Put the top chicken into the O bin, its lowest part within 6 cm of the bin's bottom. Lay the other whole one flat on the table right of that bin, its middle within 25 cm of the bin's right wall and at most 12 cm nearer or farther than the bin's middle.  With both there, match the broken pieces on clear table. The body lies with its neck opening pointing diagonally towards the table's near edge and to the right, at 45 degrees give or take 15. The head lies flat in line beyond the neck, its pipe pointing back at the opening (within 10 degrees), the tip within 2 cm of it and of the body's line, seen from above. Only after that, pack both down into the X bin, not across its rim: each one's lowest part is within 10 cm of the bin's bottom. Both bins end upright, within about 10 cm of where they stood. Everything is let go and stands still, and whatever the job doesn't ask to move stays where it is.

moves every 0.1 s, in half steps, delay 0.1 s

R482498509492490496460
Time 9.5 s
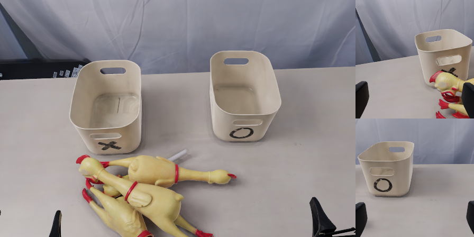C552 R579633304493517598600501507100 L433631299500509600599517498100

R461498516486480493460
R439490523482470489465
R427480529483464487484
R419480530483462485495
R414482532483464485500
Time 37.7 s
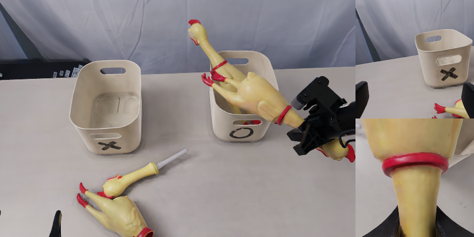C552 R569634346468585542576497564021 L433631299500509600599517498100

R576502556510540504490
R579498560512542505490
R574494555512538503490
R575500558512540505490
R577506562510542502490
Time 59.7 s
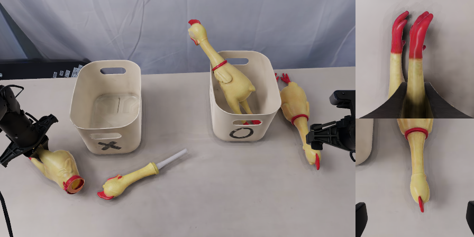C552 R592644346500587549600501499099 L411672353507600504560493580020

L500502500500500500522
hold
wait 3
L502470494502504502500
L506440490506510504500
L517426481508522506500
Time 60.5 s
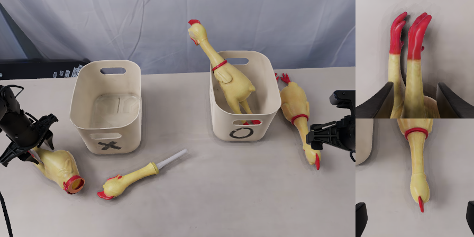C552 R592644346500587549600501499099 L411670354506600506560491579045

L523424473508532508500
L536442468505542512500
L542456464503548512500
L544468466501550514507
L544474468501552514507
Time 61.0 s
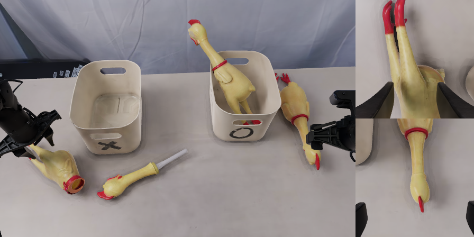C552 R592644346500587549600501499099 L417658349503599510579491561049

L545478470501552514500
L545482474503552514500
L547484478505550514500
L549486482507550514500
L551488486507550514500
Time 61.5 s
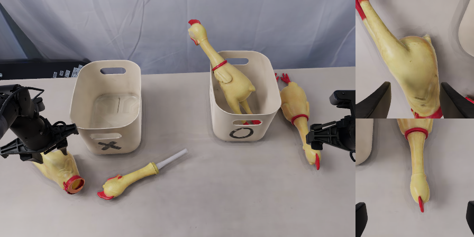C552 R592644346500587549600501499099 L426656343500599510594496533052

L553490488507550516500
L554492491507550516500
L556494493507550514500
L556496495507552514500
L556498497507550514500
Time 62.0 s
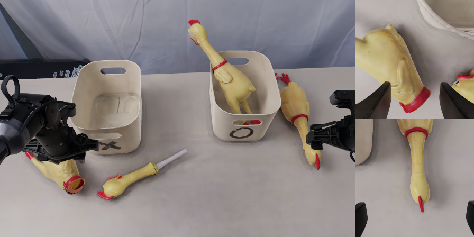C552 R592644346500587549600501499099 L439656340496599514600505496052

L558500497507550514500
L560502499507550514500
L560502499507550512500
L560502499509550512500
L560504499509550512500
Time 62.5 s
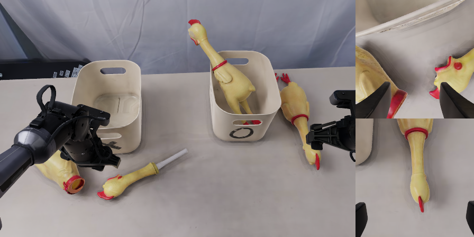C552 R592644346500587549600501499099 L452658339494598519592513463052

L562504499507552514500
L562504499507552514500
L562508497507550514500
L560512497507550514500
L558512497505548514500
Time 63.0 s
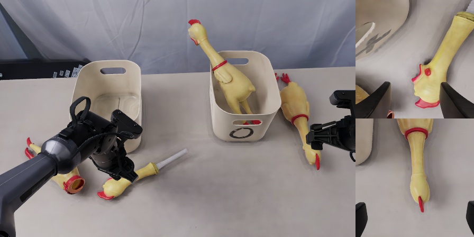C552 R592644346500587549600501499099 L463660338494597525575520437052

L540508498506534510500
L534506498506530508500
L532504499506528508500
L532506499504528508500
L526506499504524508500
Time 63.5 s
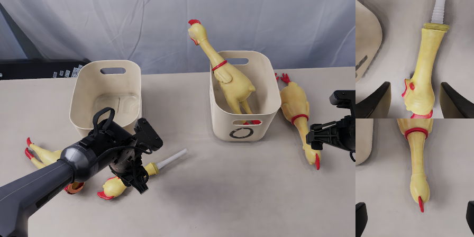C552 R592644346500587549600501499099 L472662337495596528557526422052

L522504501504520506500
L522502501504518504500
L520502501504516504500
L520502501504516506500
L520502501504516506500
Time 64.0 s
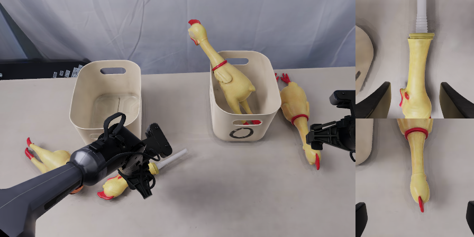C552 R592644346500587549600501499099 L476663336496595530547528416052

L516500501502512504500
L510498504502508502500
L506496504502506502500
L506494506
L508494506
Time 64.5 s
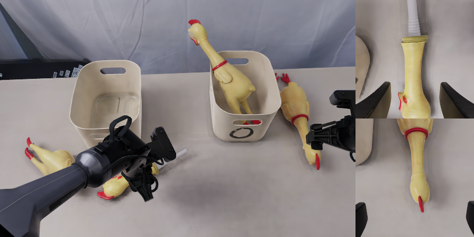C552 R592644346500587549600501499099 L477664336495595530541529414052

L506494506
L506494504
L506494504
L506494504
L506494504
L506494504
L506494504
L504496504
hold
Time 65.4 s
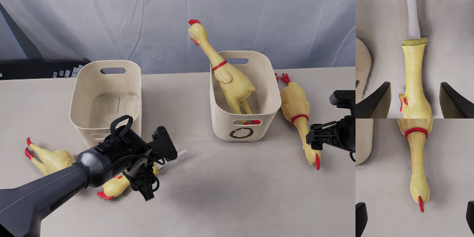C552 R592644346500587549600501499099 L478663336496595531540530413052

hold
hold
L500526510
L497554520
L497572526
L495578526
